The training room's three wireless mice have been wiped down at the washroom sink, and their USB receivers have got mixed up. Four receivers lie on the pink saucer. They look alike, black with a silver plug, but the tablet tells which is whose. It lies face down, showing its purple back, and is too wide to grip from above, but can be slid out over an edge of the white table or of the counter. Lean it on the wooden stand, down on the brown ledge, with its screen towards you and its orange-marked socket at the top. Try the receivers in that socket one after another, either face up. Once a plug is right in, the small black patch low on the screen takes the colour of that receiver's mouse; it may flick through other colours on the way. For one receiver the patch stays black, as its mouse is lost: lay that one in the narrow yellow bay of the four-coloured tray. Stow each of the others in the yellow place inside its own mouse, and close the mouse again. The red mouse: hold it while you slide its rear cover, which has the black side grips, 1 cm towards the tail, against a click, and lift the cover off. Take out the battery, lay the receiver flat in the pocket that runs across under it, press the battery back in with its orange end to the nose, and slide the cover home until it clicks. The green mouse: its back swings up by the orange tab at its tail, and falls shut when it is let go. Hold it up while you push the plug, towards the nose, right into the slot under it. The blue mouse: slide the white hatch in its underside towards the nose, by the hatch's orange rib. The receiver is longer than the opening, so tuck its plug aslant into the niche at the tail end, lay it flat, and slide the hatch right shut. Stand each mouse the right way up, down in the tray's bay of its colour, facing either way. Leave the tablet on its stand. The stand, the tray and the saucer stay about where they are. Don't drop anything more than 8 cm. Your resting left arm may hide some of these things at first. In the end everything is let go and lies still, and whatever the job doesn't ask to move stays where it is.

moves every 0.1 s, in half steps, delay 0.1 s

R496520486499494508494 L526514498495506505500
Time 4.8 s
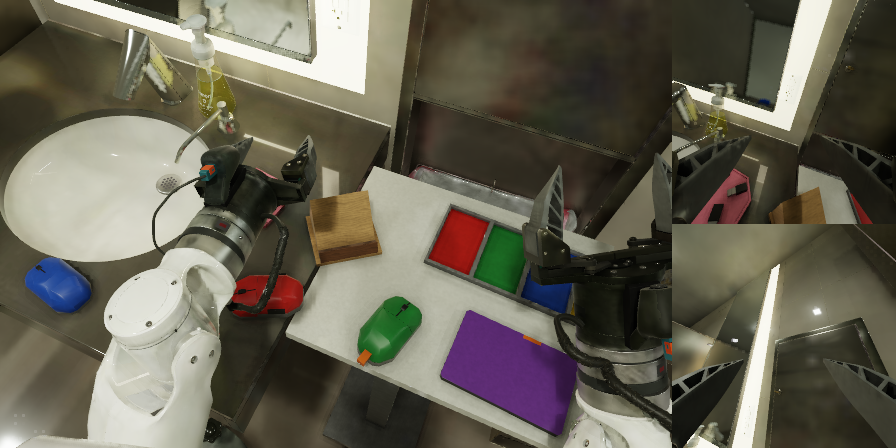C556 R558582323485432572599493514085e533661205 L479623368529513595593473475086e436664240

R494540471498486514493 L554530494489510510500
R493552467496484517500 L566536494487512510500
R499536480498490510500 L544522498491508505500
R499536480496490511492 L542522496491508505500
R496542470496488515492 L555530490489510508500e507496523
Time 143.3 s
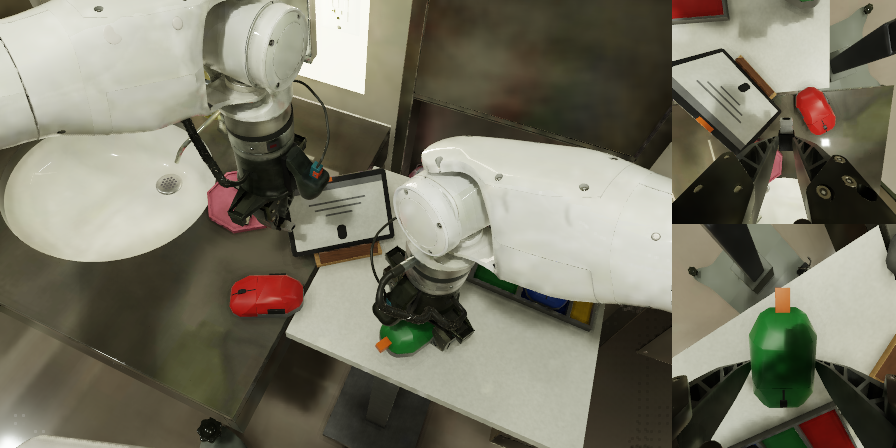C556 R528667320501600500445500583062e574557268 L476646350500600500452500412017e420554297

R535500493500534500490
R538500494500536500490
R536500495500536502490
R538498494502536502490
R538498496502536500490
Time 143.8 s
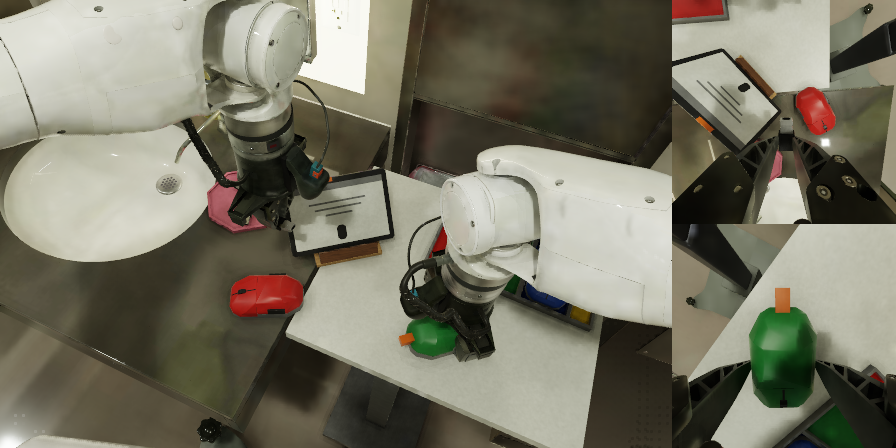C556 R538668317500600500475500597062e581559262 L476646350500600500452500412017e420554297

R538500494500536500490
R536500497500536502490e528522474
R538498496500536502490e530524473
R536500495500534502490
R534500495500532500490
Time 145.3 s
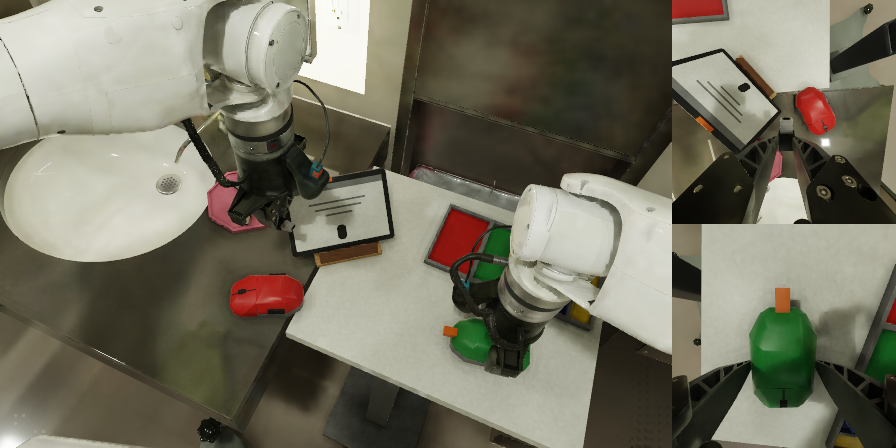C556 R554674315499600500524500597062e591567253 L476646350500600500452500412017e420554297

R501504504
R499500504
R499498504
R498498502500500500514
R498500502500500500514
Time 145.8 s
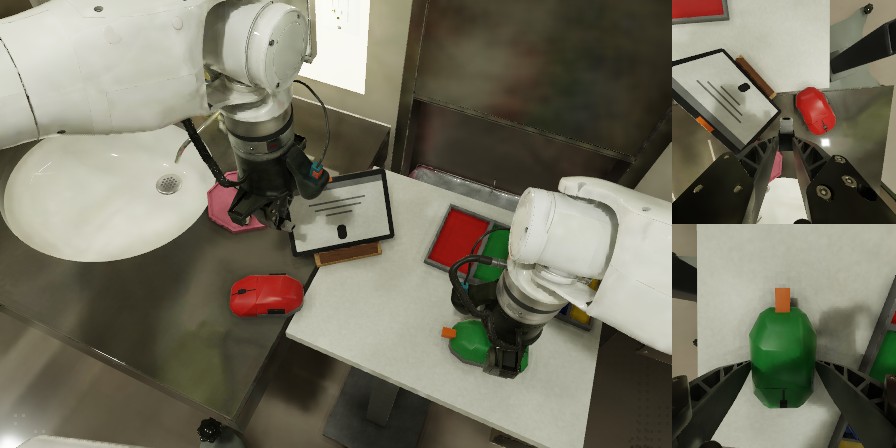C556 R554674315499600500524500597063e590566254 L476646350500600500452500412017e420554297

R498500502500500500512
hold
hold
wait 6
R500478500 L522512487503498504490
R500456500 L547524475503498506490
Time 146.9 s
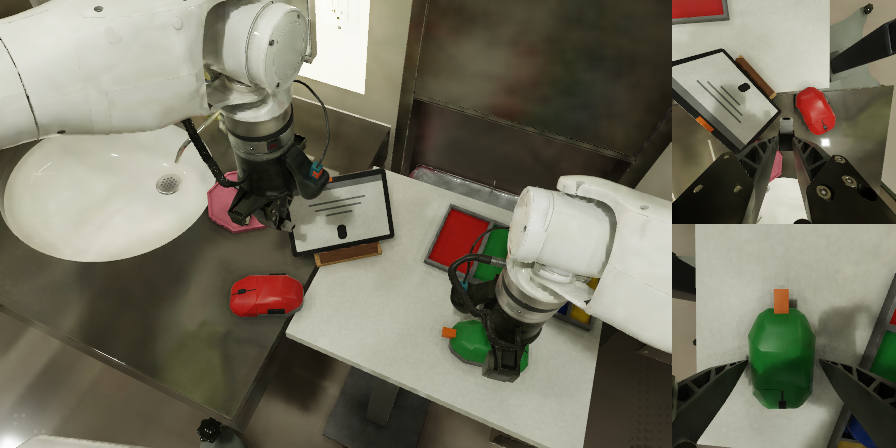C556 R554674315499600499524501597075e590565254 L477647350500600501452500412017e421554297

R503448504 L560530465501500506490
R528456498 L558532467501498506490
R552464494 L558532467503498508490
R558468494 L556532468503498508490
R562472495 L556530468501498506490
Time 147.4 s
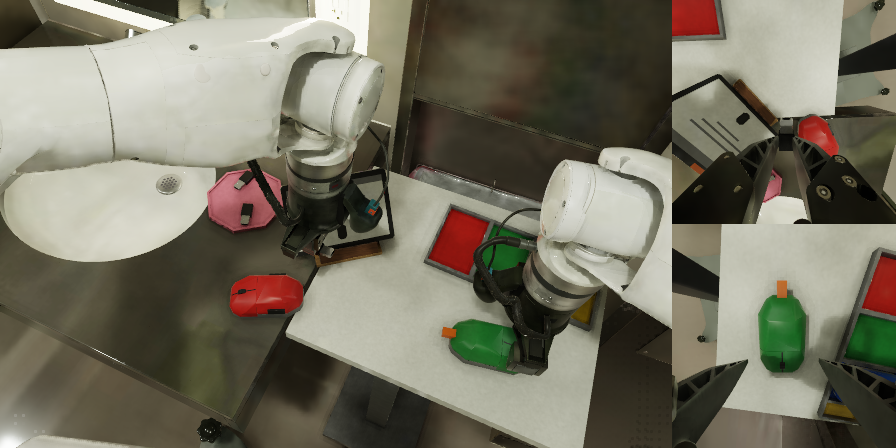C556 R560663314499600499524501597075e591562248 L491654343494600504454500411017e433555299

R568476494 L556530469501498506490
R570476494 L554528472503498506490
R544484496 L534518483
R544486496 L536518483503498504490
R559482491 L547524477503496506490
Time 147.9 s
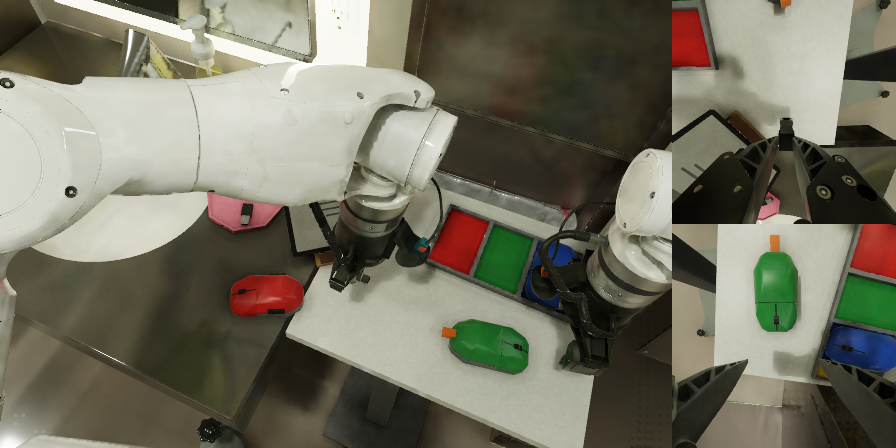C556 R574658312499600499524501597075e594563239 L503660336489599506456500410017e446559299

R572478493 L558532465501498506490
R544484498 L534518483
R514494500 L536518483503498504490e545510487
L542522482503496506490e556516484
Re492480501 L543524475
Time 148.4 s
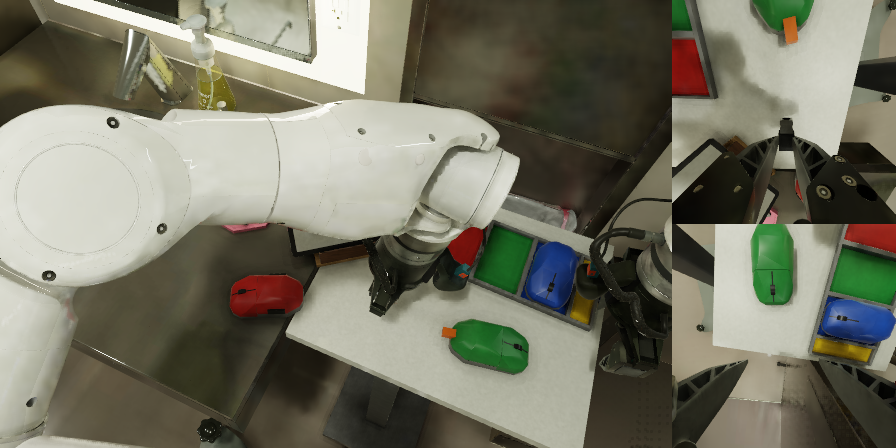C556 R584655311499600500524500597075e595564235 L515665330484598508458500409017e458563297

Re490478501 L530518487503496504490
R504498499 L519510489
L509516493
L504520497
L503522495
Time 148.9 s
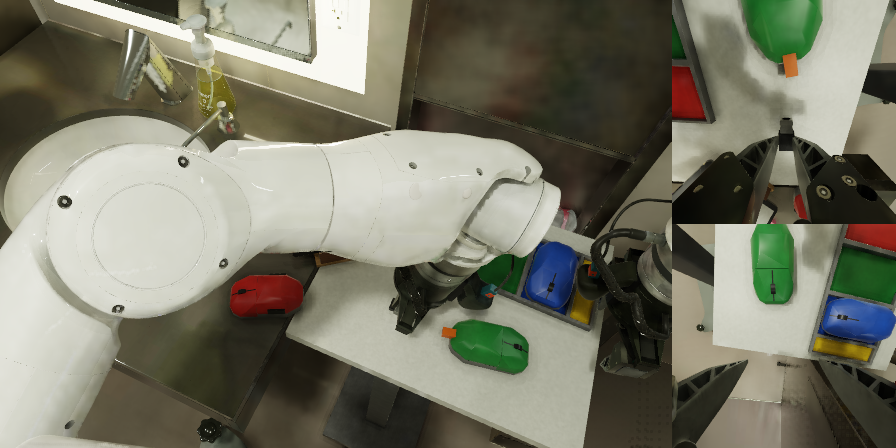C556 R585655310500600500524500597075e594562235 L521670328482598509459501409017e466567295

Re488478504 L503518495
Re488478504 L503516495
L502512498
L500512498
L500514500
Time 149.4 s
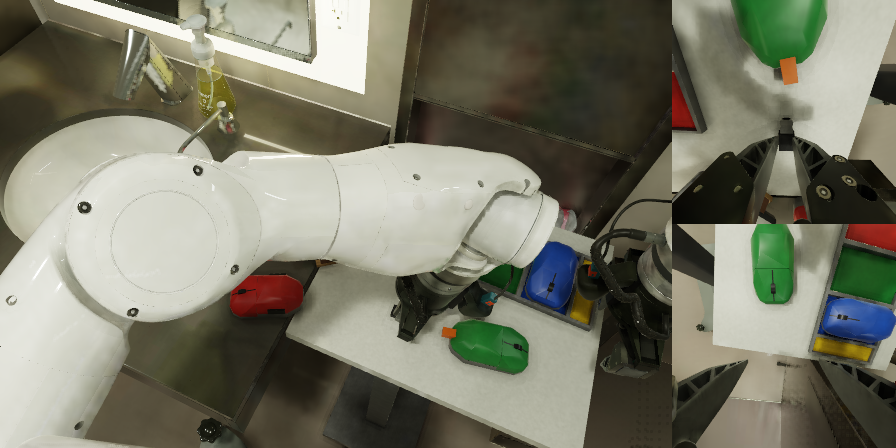C556 R585655310500600500524500597075e593559236 L522673327482598509459501409017e467569295

L500514498
L500510498
Re492486503 L500504498
Re492486503
L500502498500500502514
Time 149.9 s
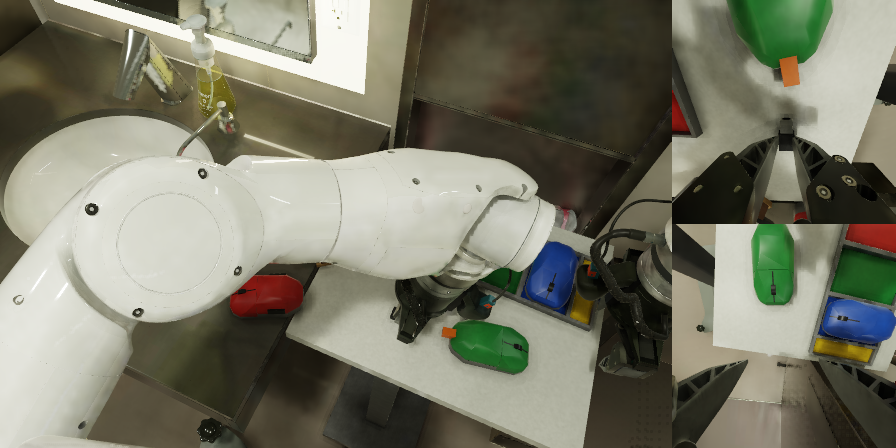C556 R584655311499600500524500597075e592558236 L522675327482598509459501409017e467570296

L500502498500500502514
L498502498500500500511
hold
hold
hold
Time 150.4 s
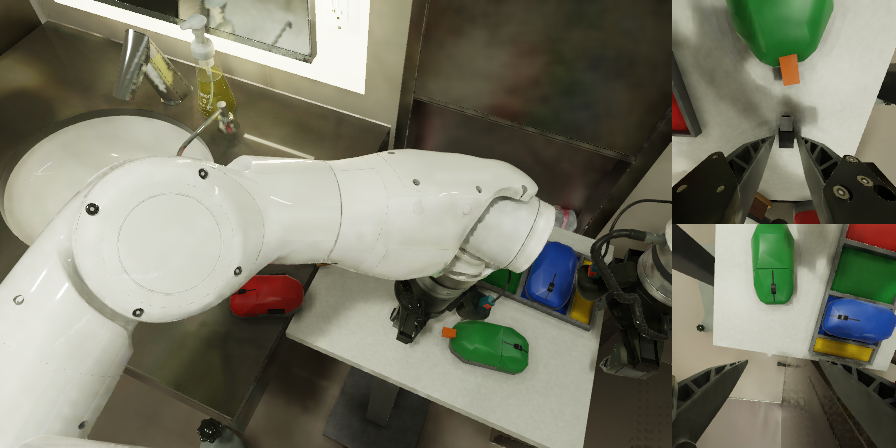C556 R584655310499600500524500597075e592558236 L521675327482598509460501409030e467570296

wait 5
L506470499
L512438496497500496500
L510452502493500481500
L501484506487500468500
L492502499483500466500
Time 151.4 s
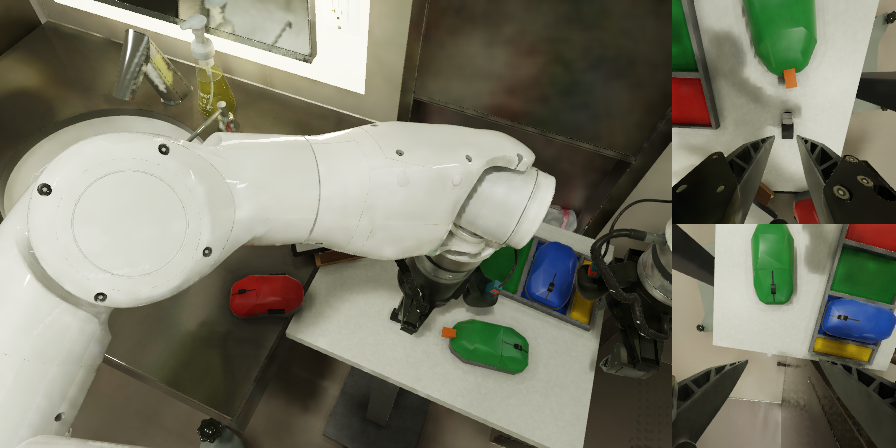C556 R584655310499600500524500597075e592557236 L523667327491599505460501408030e461566297

L495508491483502466500
L495510495483502464500
L493510495483500464500
L493508495483500466500
L493506495483500466500
